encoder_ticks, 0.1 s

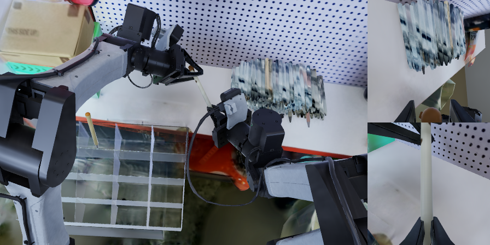R joints 11 91 19 52 -21 -7, 356 -101 85, 79 52 -32, 54 -84 0, 8. L joints -19 118 89 -23 49 -30, 431 -53 136, 14 -84 -52, -20 -54 82, 30. Camera -2 1 701, 46 -4 -89, -1 -100 4
2169,3085,2261,2644,1806,1967,8,1829,3388,3055,1789,2602,1708,30

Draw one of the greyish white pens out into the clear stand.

2168,3085,2261,2644,1806,1966,0,1829,3390,3060,1781,2606,1715,0
